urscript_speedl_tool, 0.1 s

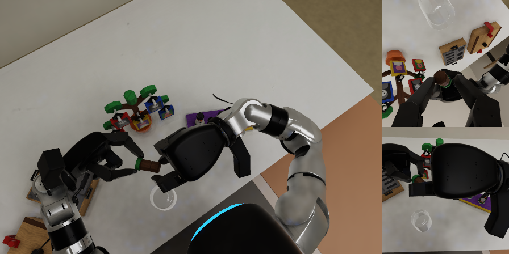R -75 561 93, -76 65 2, -35 -38 -86, 34, tips -4 76 146, 1 127 143, -47 55 75. L -123 567 109, 93 15 -32, 32 3 95, 27, tips 12 84 134, 13 129 132, 55 59 66. Camera 765, -1 95 32, 100 1 0

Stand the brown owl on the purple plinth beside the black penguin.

speedl(in_tool([-0.003, 0.005, -0.002, -0.05, 0.00, 0.00]), a=5) # right
rq_move(218) # right
set_thumb([0.000, 0.000, 0.000]) # right
set_index([0.004, -0.018, -0.004]) # right
set_middle([0.000, 0.000, 0.000]) # right
speedl(in_tool([0.000, 0.000, 0.000, 0.00, 0.00, 0.00]), a=5) # left
rq_move(206) # left
set_thumb([0.000, 0.000, 0.000]) # left
set_index([0.000, 0.000, 0.000]) # left
set_middle([0.000, 0.000, 0.000]) # left
